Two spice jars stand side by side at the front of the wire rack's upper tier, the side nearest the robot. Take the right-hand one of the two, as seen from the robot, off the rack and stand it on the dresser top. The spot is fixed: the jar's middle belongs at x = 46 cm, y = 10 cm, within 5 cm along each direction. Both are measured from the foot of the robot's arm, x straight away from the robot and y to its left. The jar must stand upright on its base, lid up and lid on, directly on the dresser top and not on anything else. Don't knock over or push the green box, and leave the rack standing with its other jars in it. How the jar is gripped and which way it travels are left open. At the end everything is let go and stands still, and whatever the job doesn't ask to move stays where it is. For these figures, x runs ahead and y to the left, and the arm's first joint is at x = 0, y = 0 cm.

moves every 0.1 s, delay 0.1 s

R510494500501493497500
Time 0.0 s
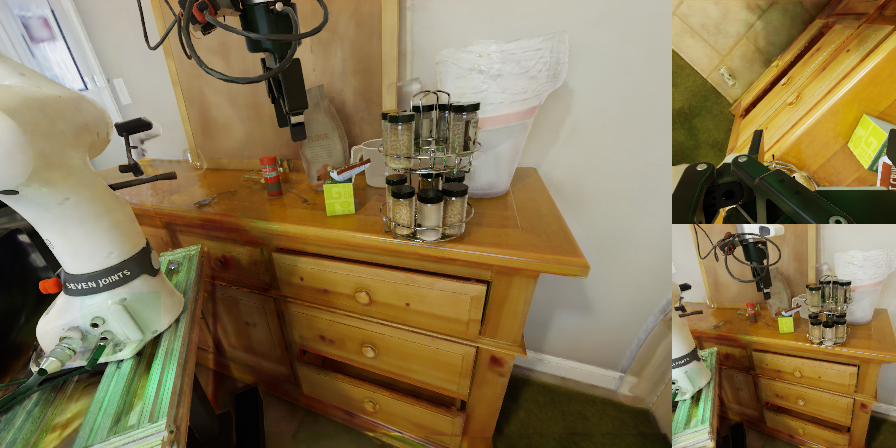C527 R481522367502599512463489592088e364436334

R520487501503486493500
R539477501504480490493
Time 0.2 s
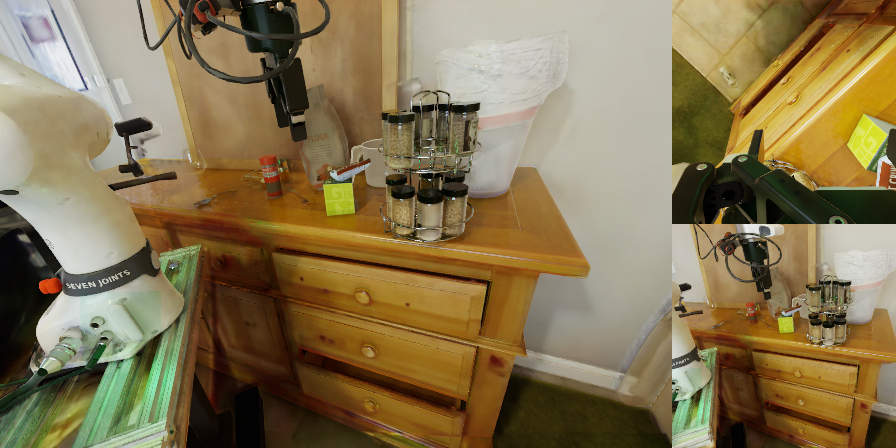C527 R483521367504599513457490590088e364436333

R553468502505477489493
R565465502505475489490
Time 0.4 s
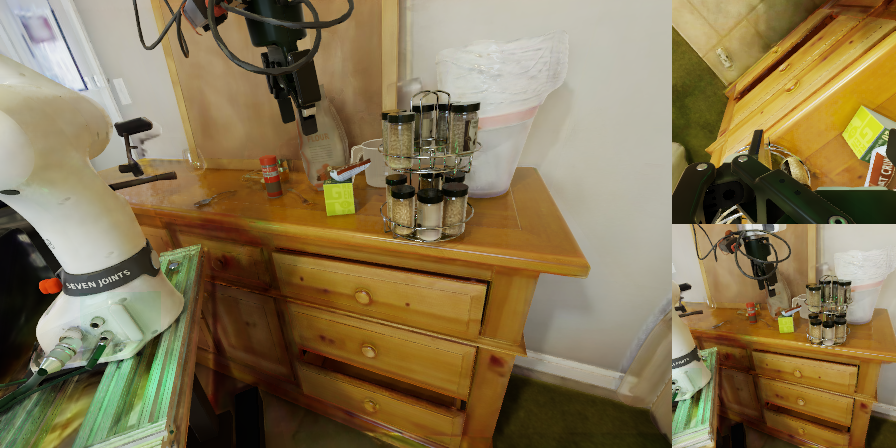C527 R490517367509598517447490584081e367435332

R572466503504475490500
R574473504504475490493
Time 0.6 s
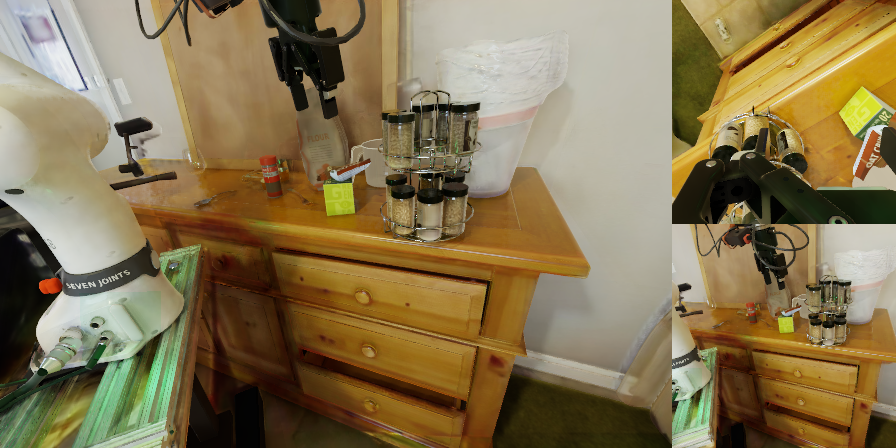C527 R496513367512597520438491578078e371434331

R572479505504475490500
R563485507505475490493
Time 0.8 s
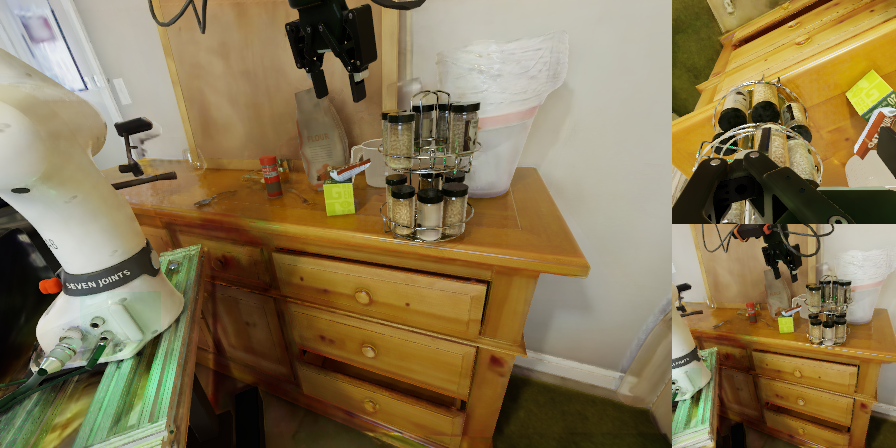C527 R506509366515596523429494570074e378431330

R555488508505475490500
R542491508505480492500
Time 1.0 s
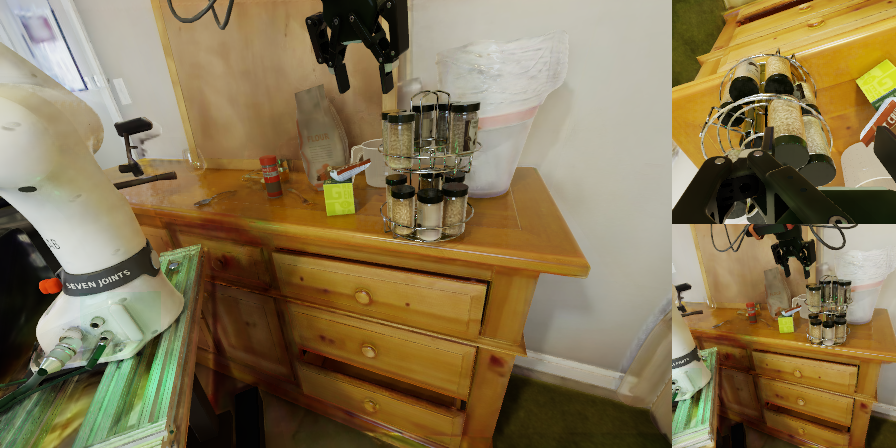C527 R514508367517595527420497560071e385429330

R533491507504484493500
R521492507503490495500
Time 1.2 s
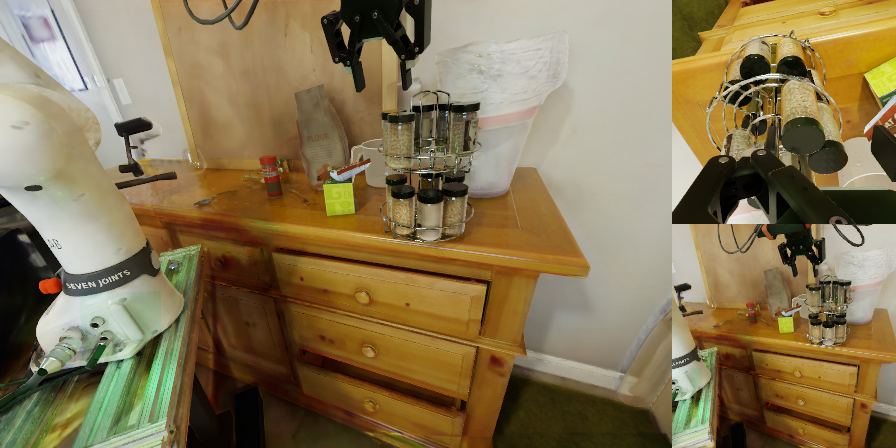C527 R520508367517594530415499552071e390428331

R513492507503494497500
R508492507503497498500
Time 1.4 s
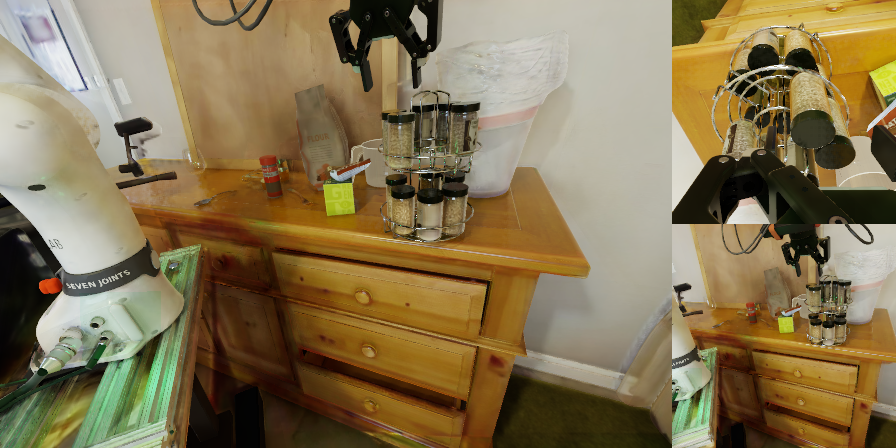C527 R521508367518594530413500550071e391428331

R506493507503498499500
R506493506503498499500
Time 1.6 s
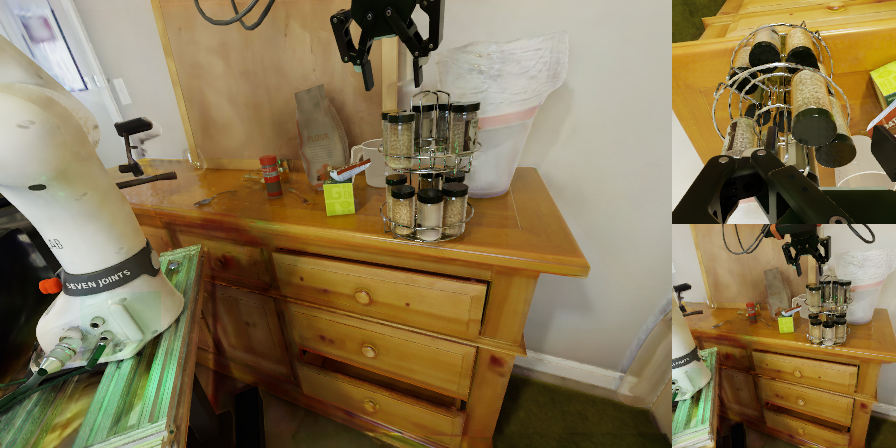C527 R521508367518593531413500550071e391428331

R506494506503498499500
R505495505
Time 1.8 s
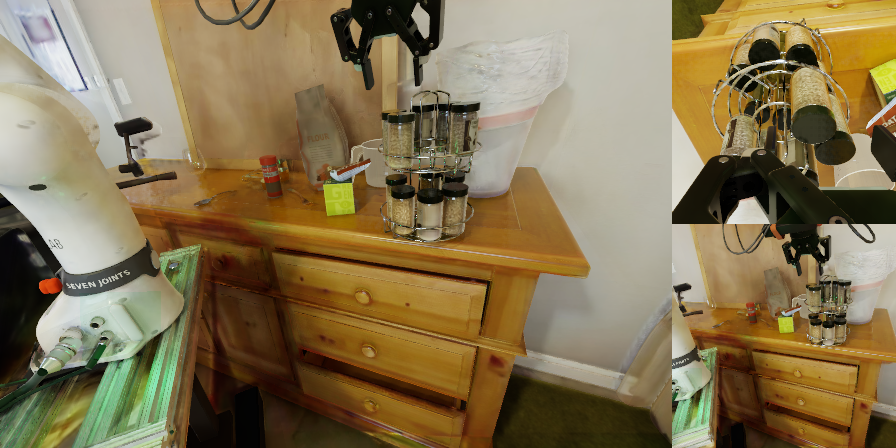C527 R522507368518593532413500549071e391428331

R504497503
R502499502
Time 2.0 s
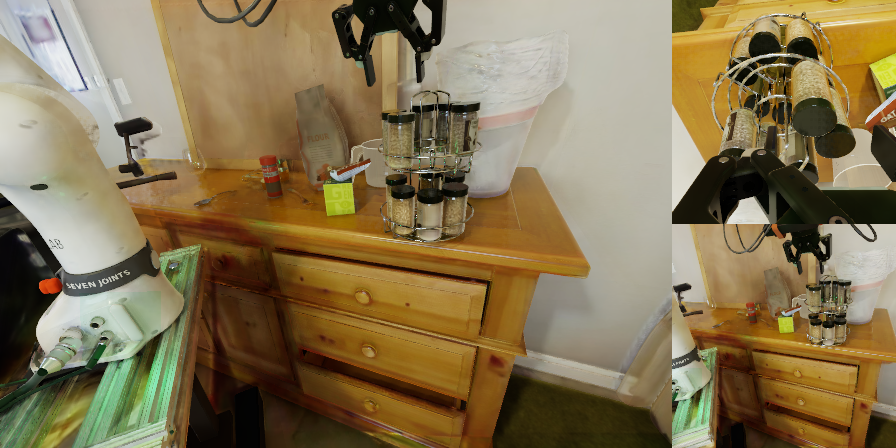C527 R522506368518593533413500548071e392428331

hold
hold
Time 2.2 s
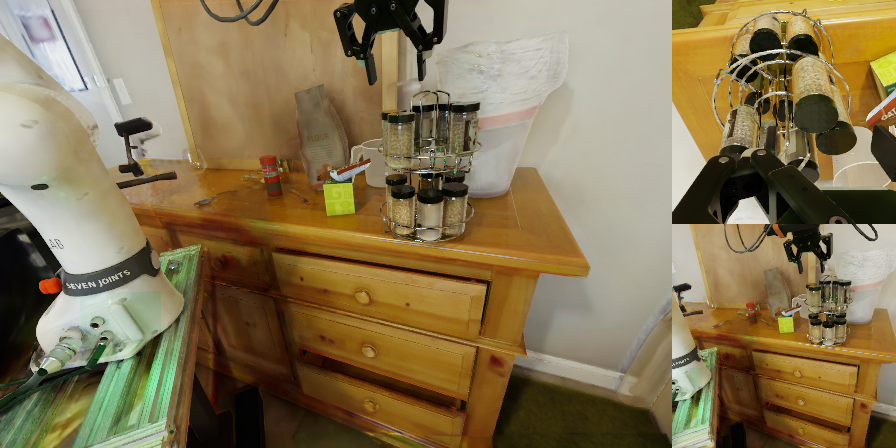C527 R523506369518593533412500548071e392428331

hold
hold
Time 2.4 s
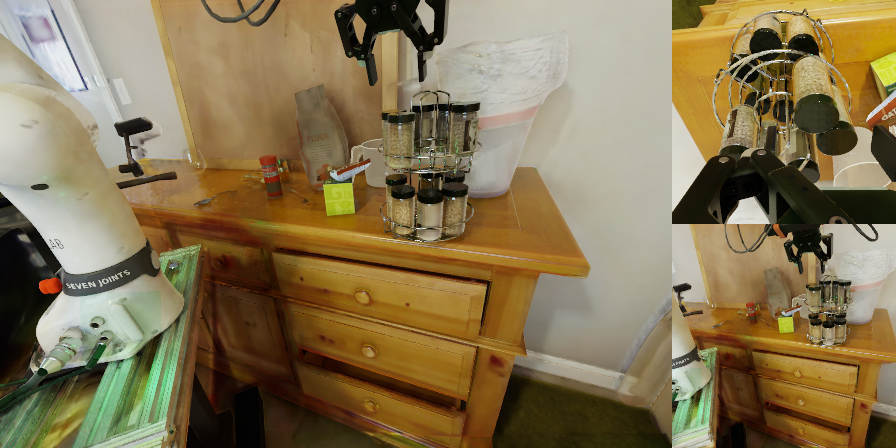C527 R523506369518593533412500548071e393428331

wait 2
R501512504
R502524509
R504534511
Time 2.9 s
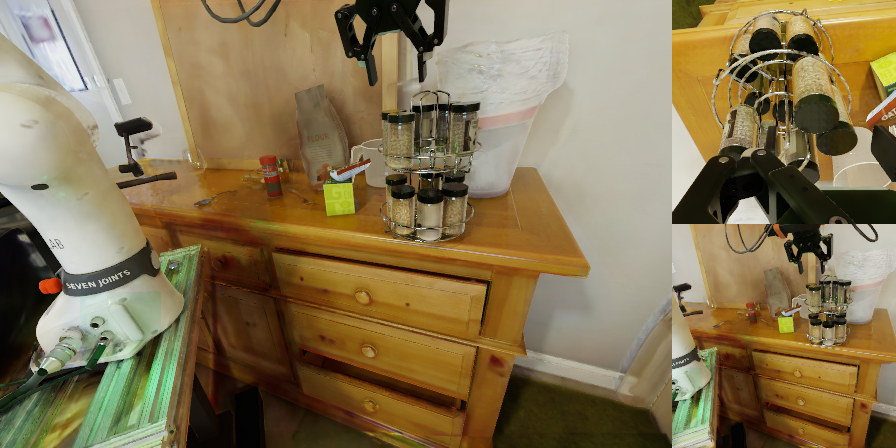C527 R523507369518593533412499548071e393428331

R505539512
R504536510
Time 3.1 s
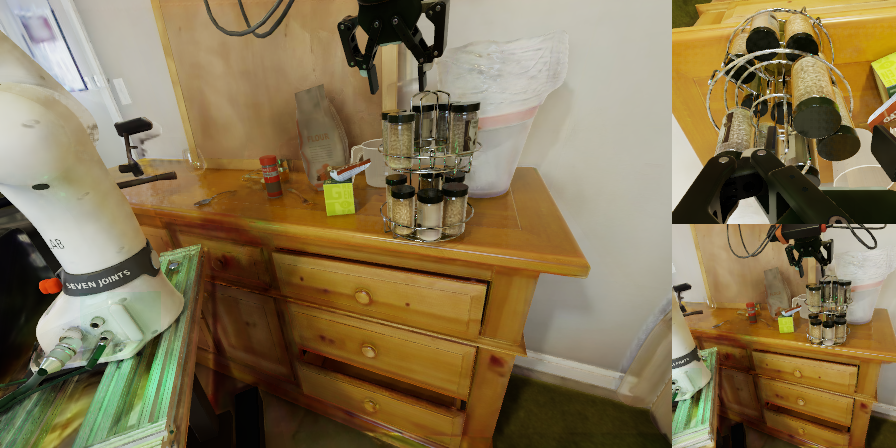C527 R524512371517593533412499548071e396427333

R503530508
R501522505
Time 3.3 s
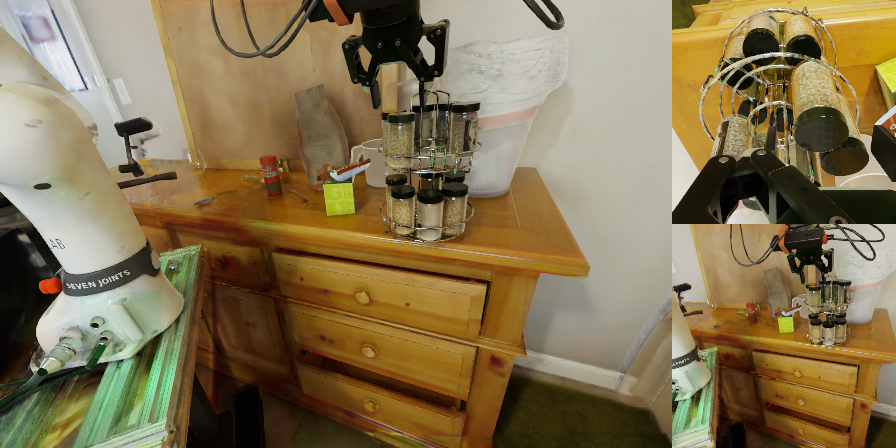C527 R525517373517593533412499548071e398427334

R500517504
R499514503
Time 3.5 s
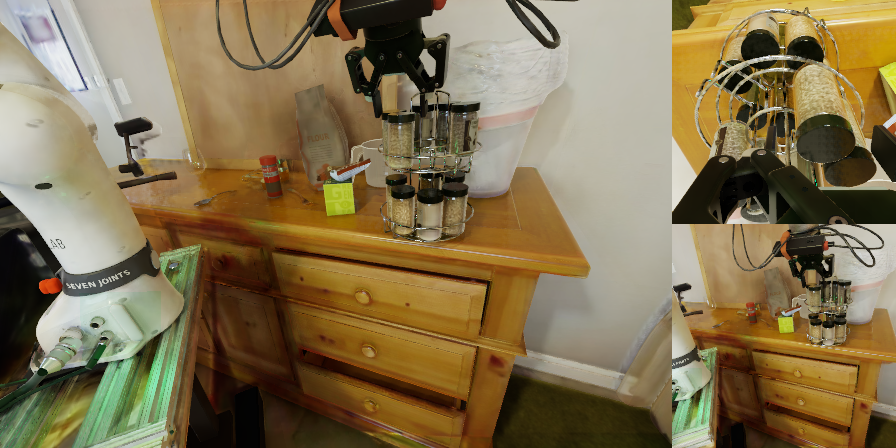C527 R525520373517593533412499548071e400427335

R499513503
R499513503
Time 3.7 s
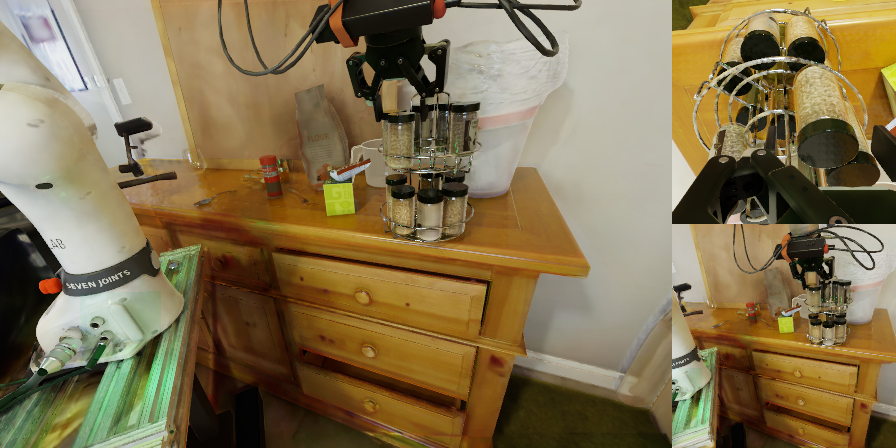C527 R526521374517593533412499548071e400427335

R499514504
R499514504
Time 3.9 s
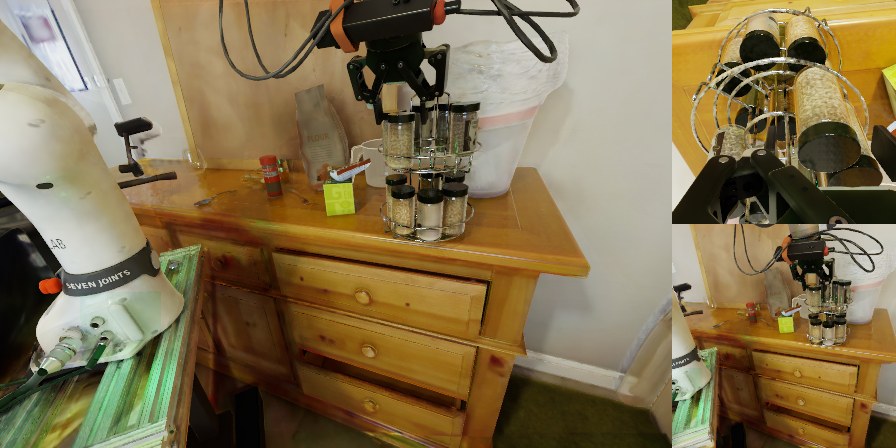C527 R526523374517593533412499548071e401427336

R499511503
R498509502
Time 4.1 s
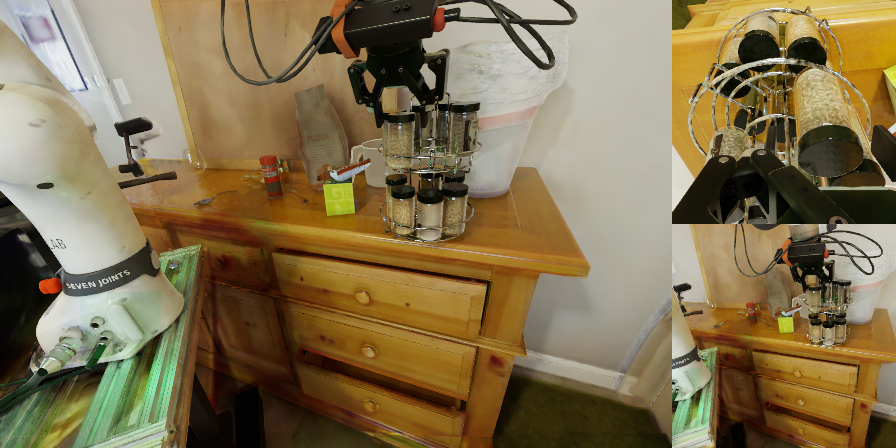C527 R526524375517593533412499548071e402427336

R498506501
R498505500
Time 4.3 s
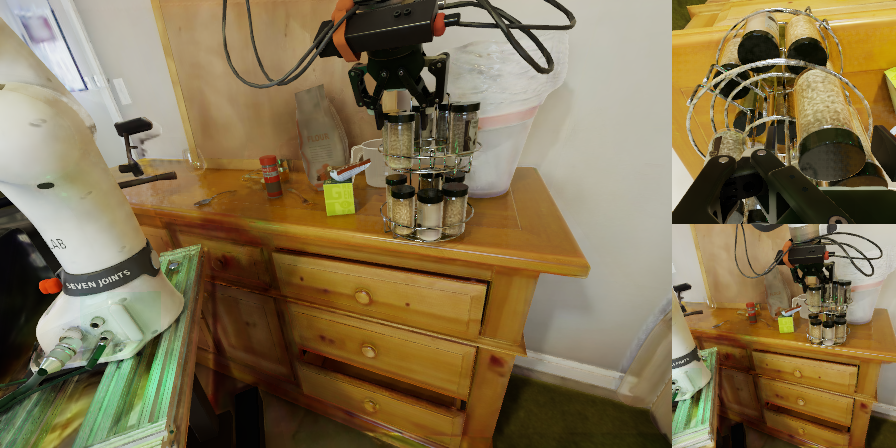C527 R526524375517593533412499548071e402427336

R497504500
R497504500
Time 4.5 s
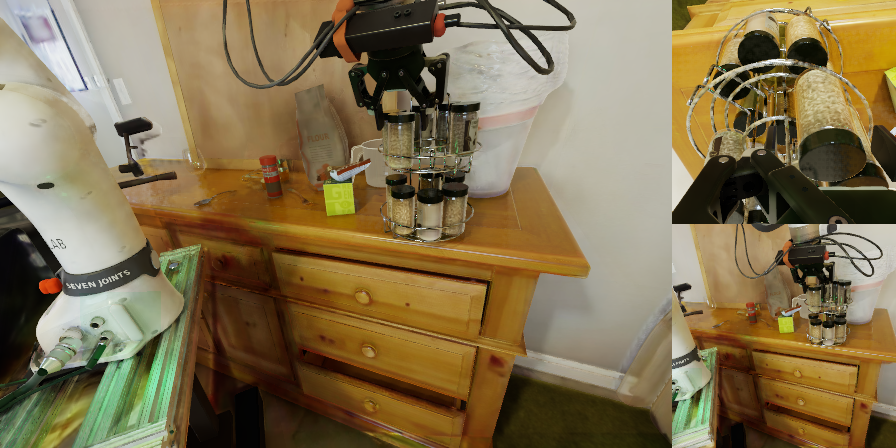C527 R526524374517593533412499548071e402427336

R497504501
R497502501
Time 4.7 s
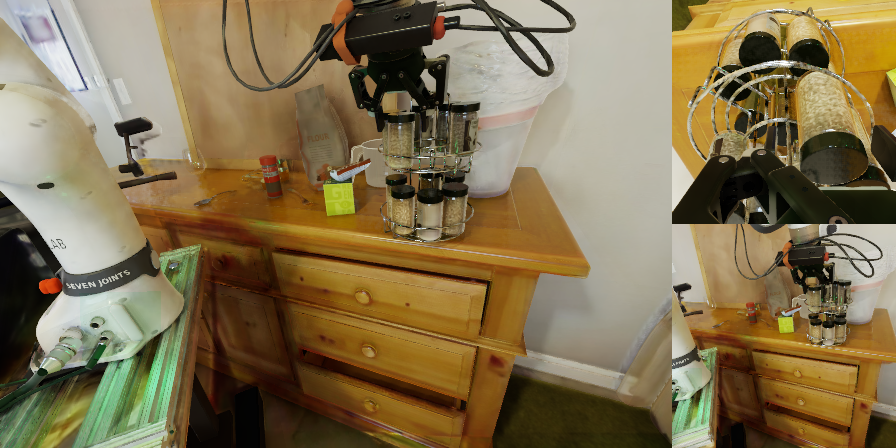C527 R526525374518593533413500548071e402427336

R497500501
R498498501
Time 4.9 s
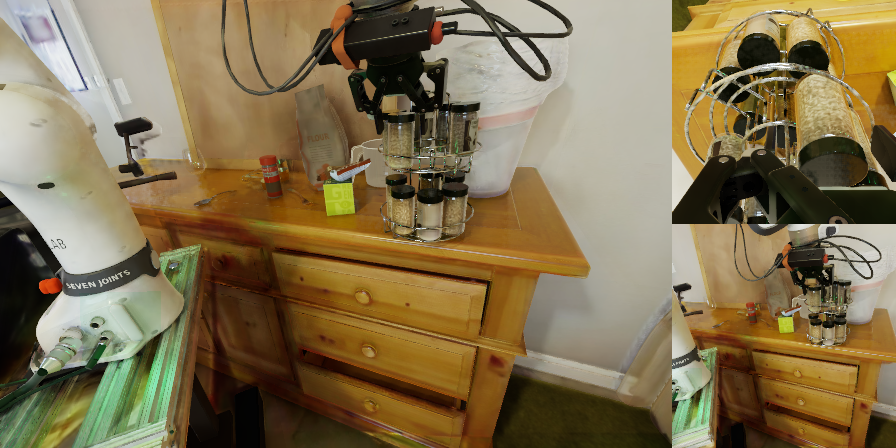C527 R526526375518593533413500548071e402427336

R498497501
R498496500
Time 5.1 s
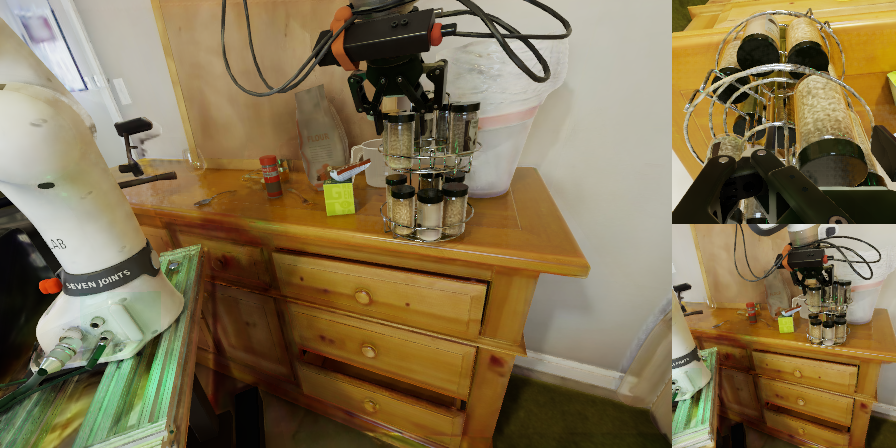C527 R526526375518593533413500548071e402427336

R498497500
R498497500
R498498500
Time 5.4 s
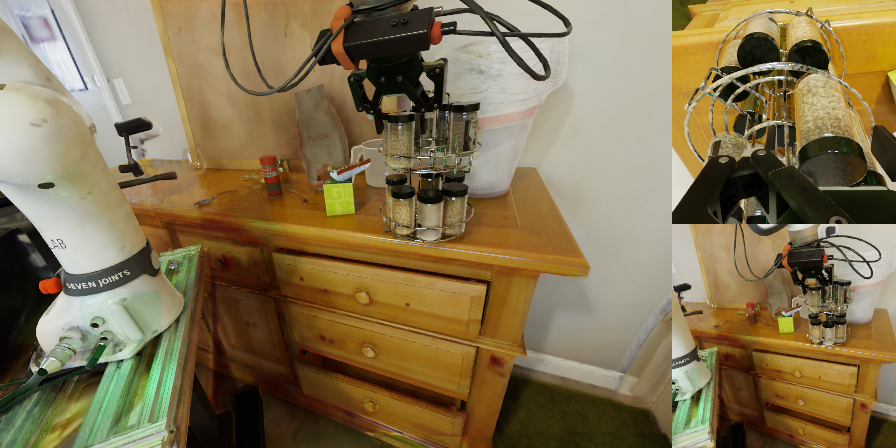C527 R526525375518593533413500548071e402427336

R498499500
hold
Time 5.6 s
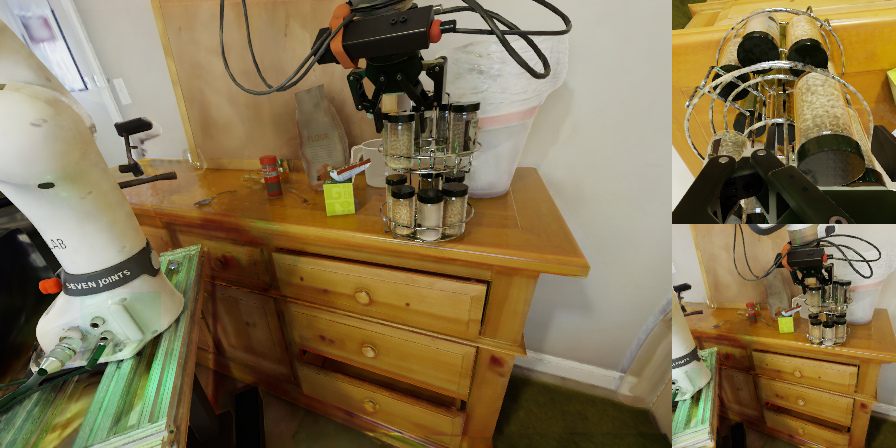C527 R526525375518592533413500548071e401427335

hold
hold
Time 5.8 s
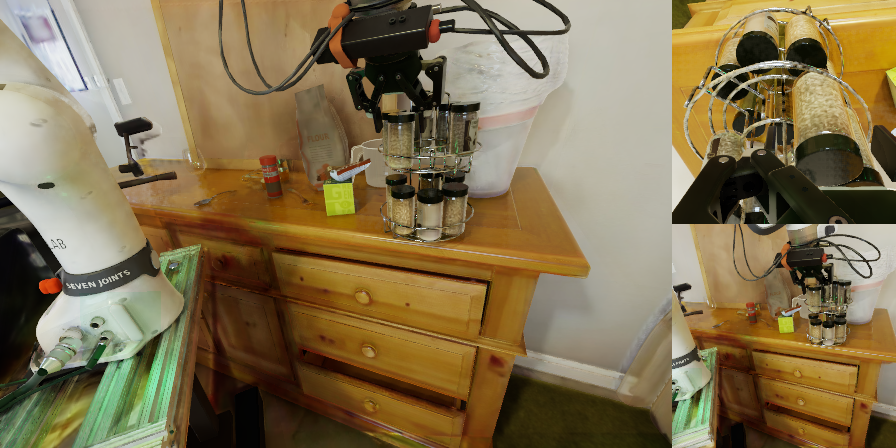C527 R525525375518592533413500548071e401427335

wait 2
R500500500500500500460
R500500500500500500460
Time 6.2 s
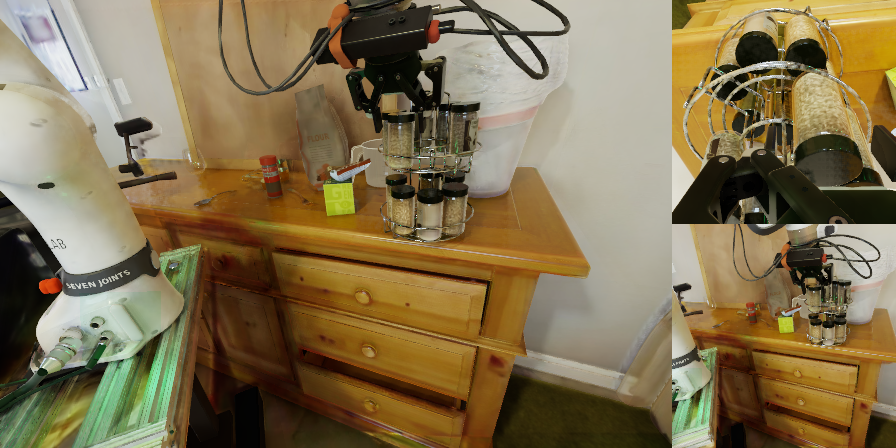C527 R525525375518592533413500548062e401427335

R500500500500500500460
R500500500500500500460
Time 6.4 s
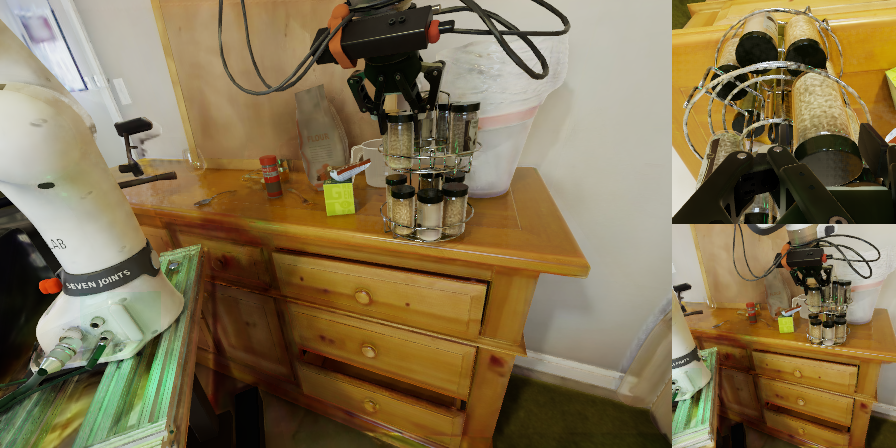C527 R525525375518592533413500548044e401427335

R500501500500500500460
R500500500500500500460
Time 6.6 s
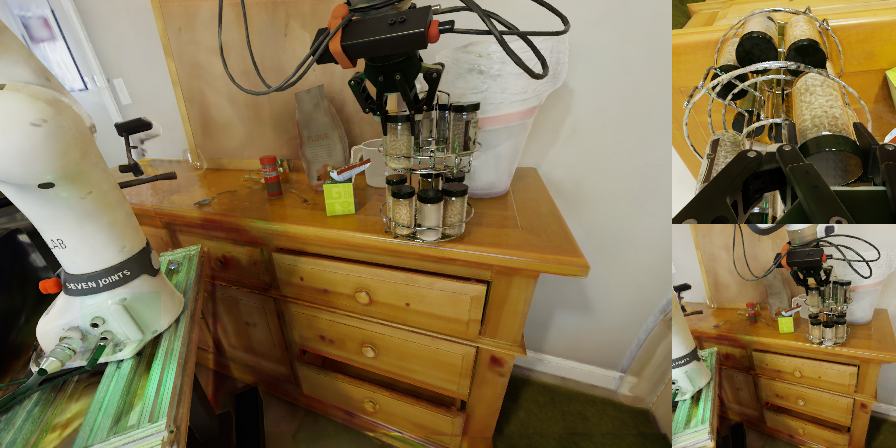C527 R525525375518592533413500548044e401427335

R500500500500500500460
hold
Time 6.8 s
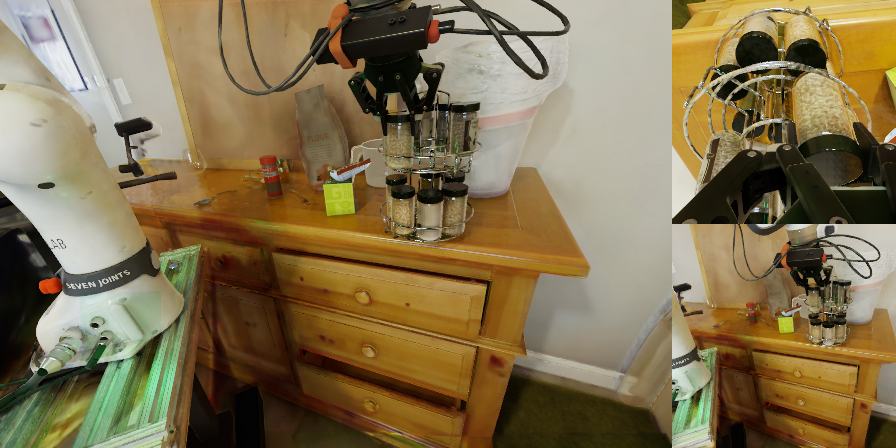C527 R525525375518592533413500548044e401427335

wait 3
R502491497
R503482494
R504466492
R506450490
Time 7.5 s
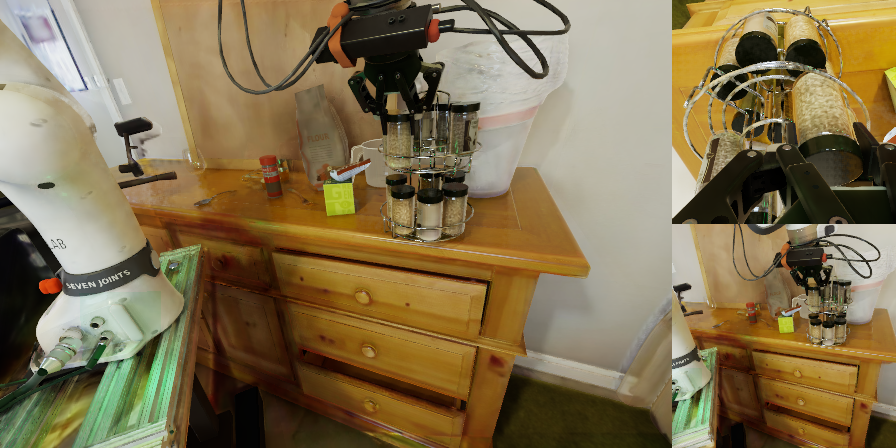C527 R525522375518592535412499548044e400427334

R499445487
R493446483
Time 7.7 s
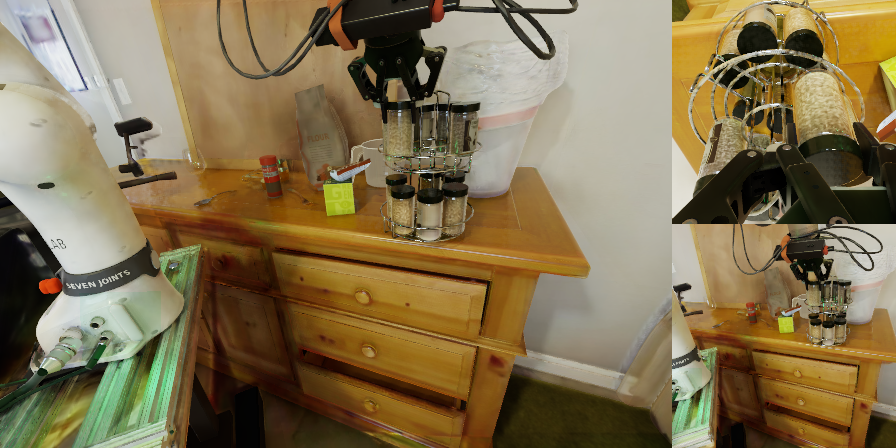C527 R525514374518592536411499547044e398427333

R492463485497502500490
R495478488496503500490
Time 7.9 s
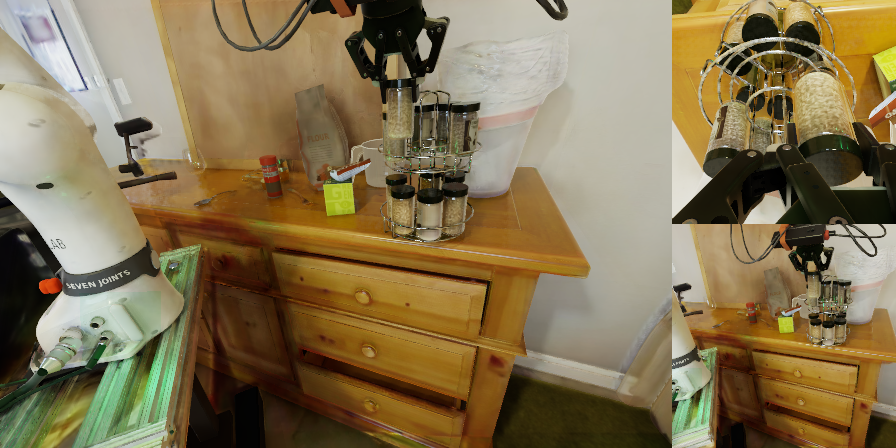C527 R524508372518591537411499546044e394428331

R499490492496503501490
R502497493495503501490
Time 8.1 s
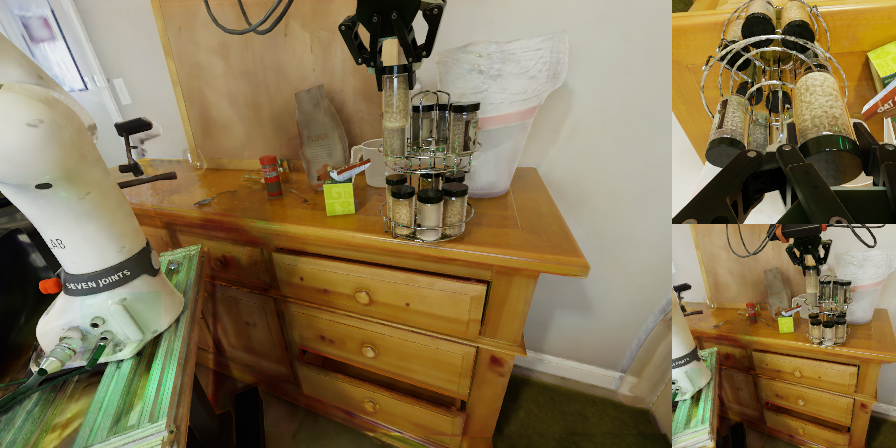C527 R523507372518591538411499546044e393428330

R503499494495503501490
R503499493495503501490
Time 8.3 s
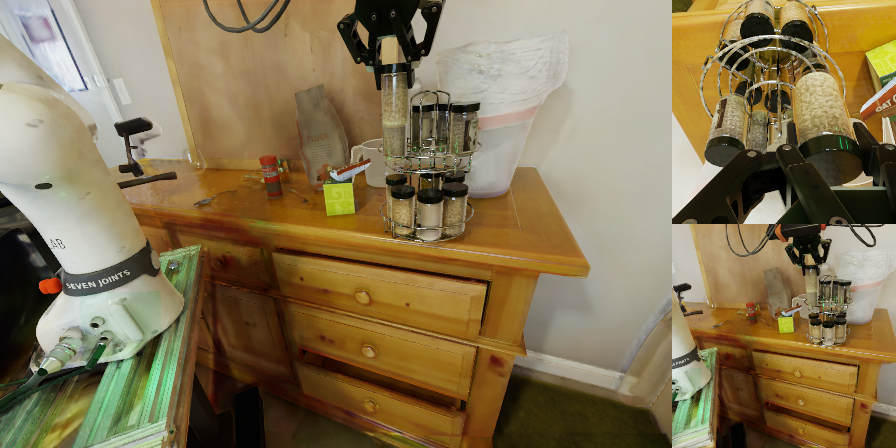C527 R523507372518592536412499547044e393428330

R503498495496503501490
R504498496497502501490
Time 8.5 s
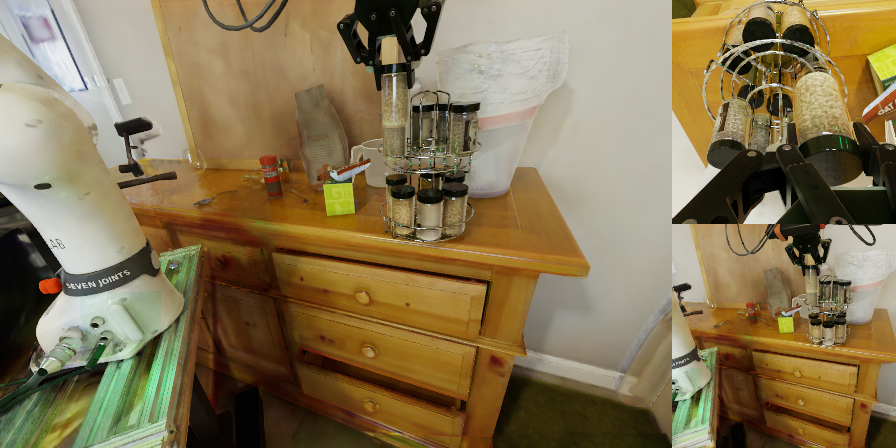C527 R523507371518592534412500548044e393428331

R504498497
R504499498
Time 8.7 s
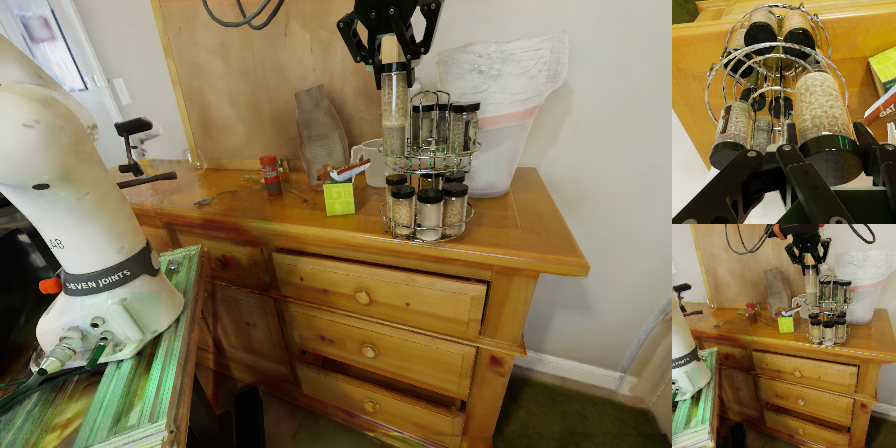C527 R523506371518593533413500549044e393428331

R504501499
R503502499
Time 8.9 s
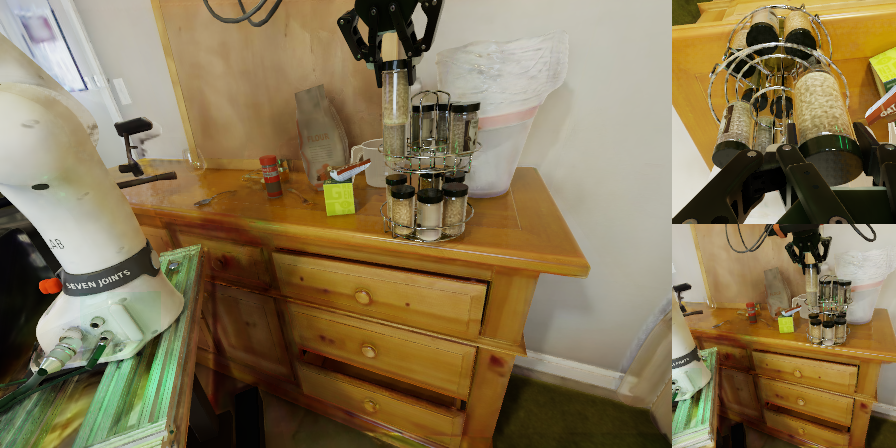C527 R523506371518593533413500549044e393428331

R502502500
hold
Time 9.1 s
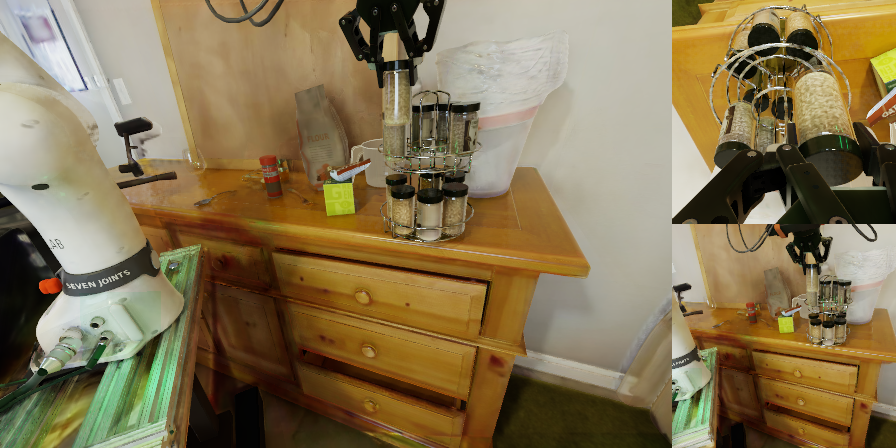C527 R524507370518593533413500549044e394428332

hold
hold
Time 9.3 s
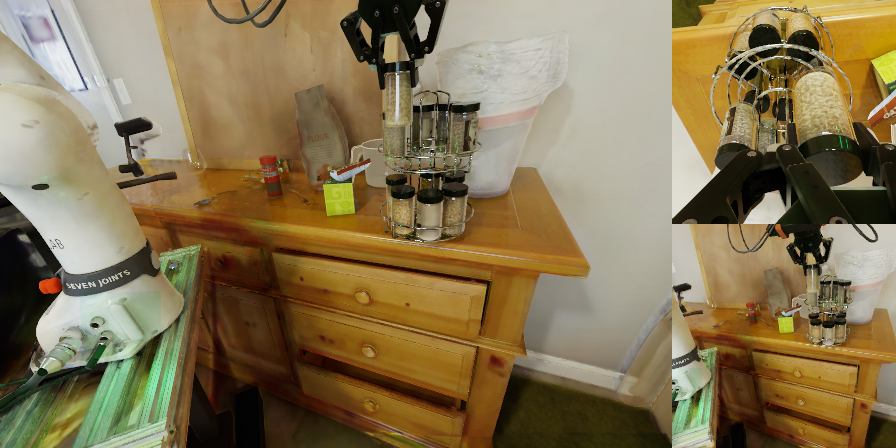C527 R524507370518593532413500549044e394428332

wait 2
R486499503501501499490
R473498506
R459500510501502499490
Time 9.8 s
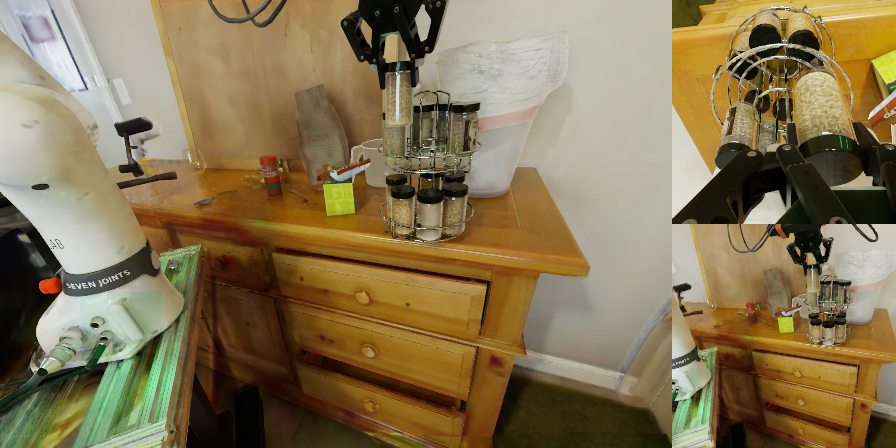C527 R522507371517593532413500549044e393428332

R447502513501503499490
R440504515502503499490
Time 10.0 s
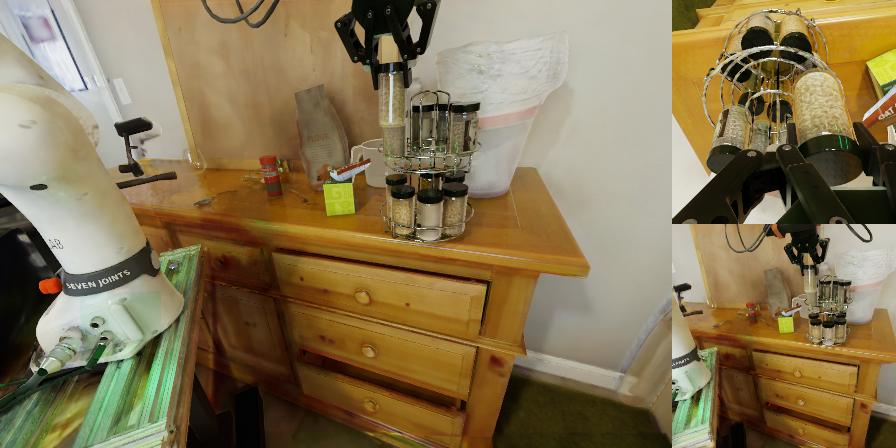C527 R519507373517594531414499550044e390428331

R450504511502502498490
R457513515502502498490
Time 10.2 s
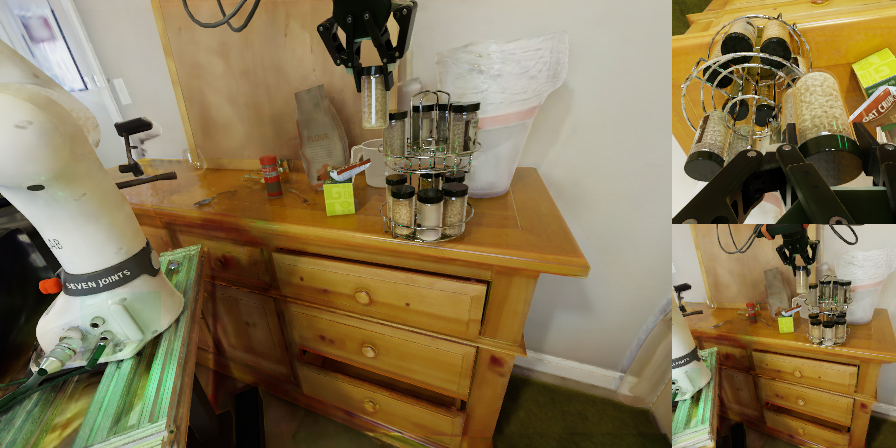C527 R512507375517594531414499551044e384430329

R464522519502502497490
R469531524502503497490
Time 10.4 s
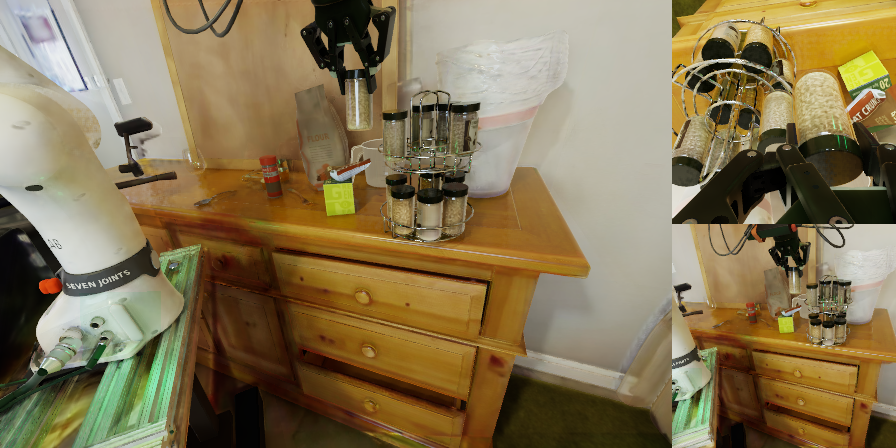C527 R507509377517593531414498552044e380431328

R477527520501502497490
R482529522502502497490
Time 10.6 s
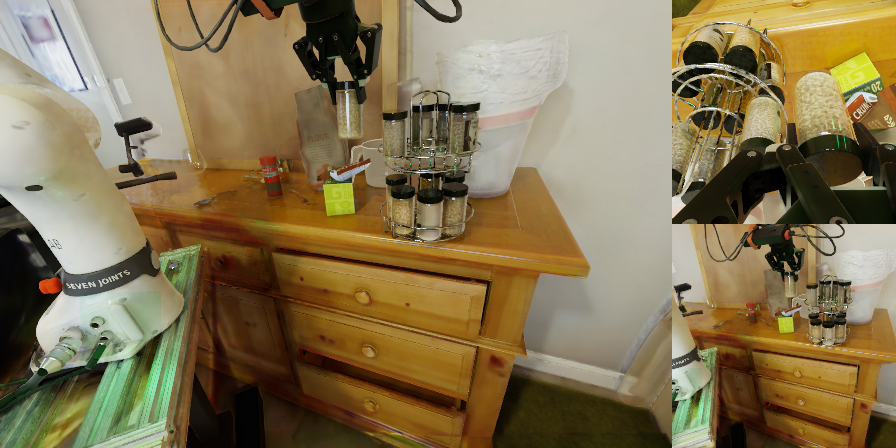C527 R503515381517594530415499552044e378432328

R487531524502503497490
R488535528503503497490
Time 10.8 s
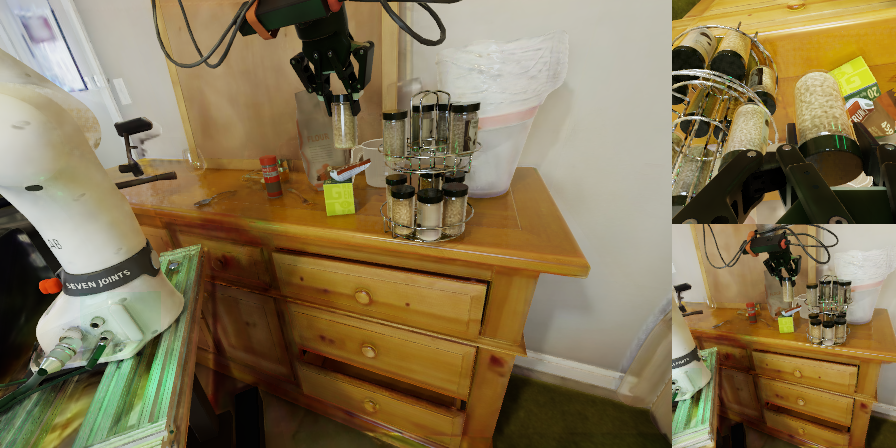C527 R502518383518594529415500553044e378432328

R490529526503503498490
R491534527503502499490
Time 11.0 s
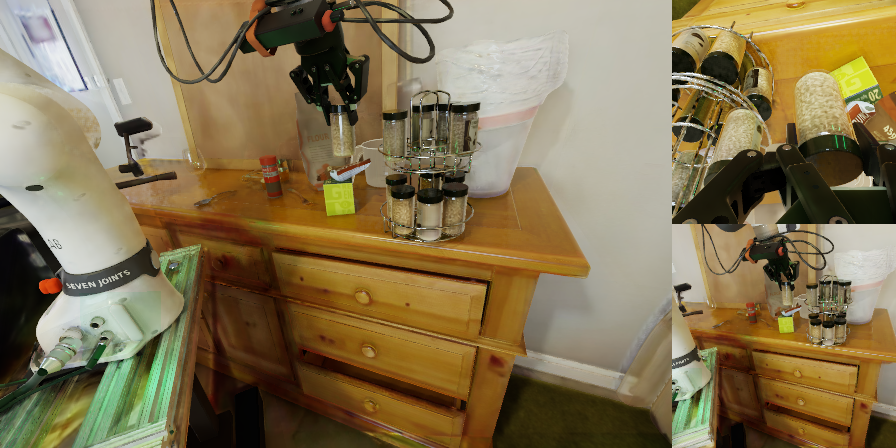C527 R501523386520594529416501554044e378431329

R493537527504503499490
R494543529504503499490
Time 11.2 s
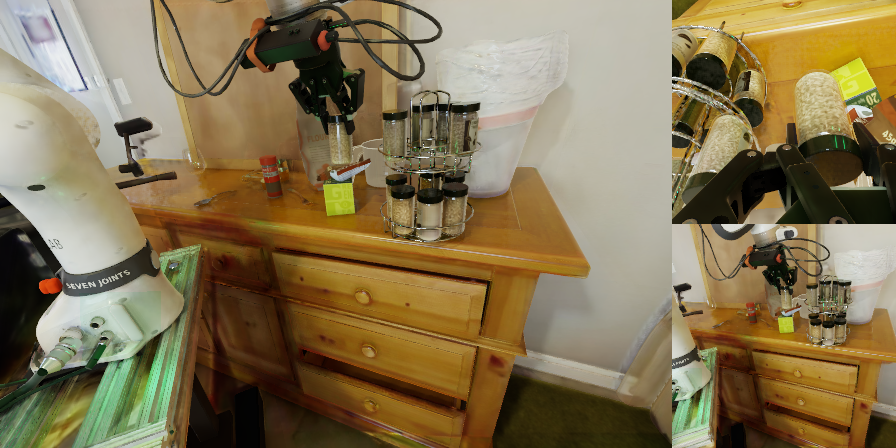C527 R500527389520594529416502555044e380431329

R495537524504503500490
R495540521503503500490
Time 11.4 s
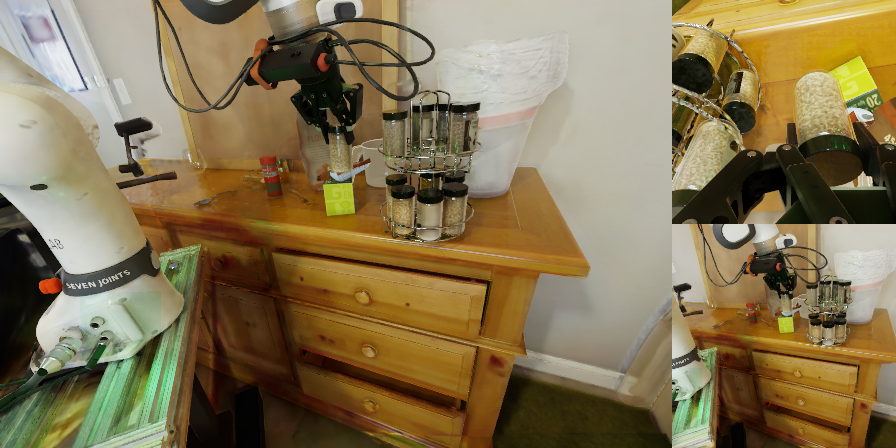C527 R499533392521593529417501555044e383430331

R496542518503503500490
R495547517503503500490
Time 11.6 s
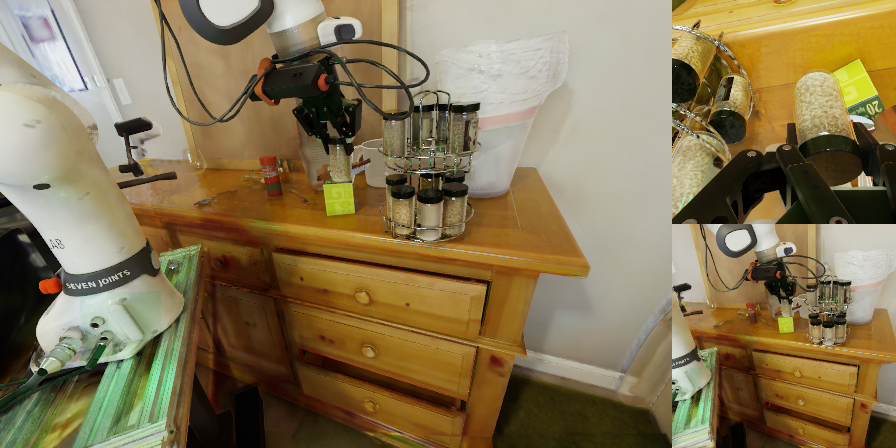C527 R499538394521593529417501556044e387428332

R495539513503503500490
R495538509503502500490
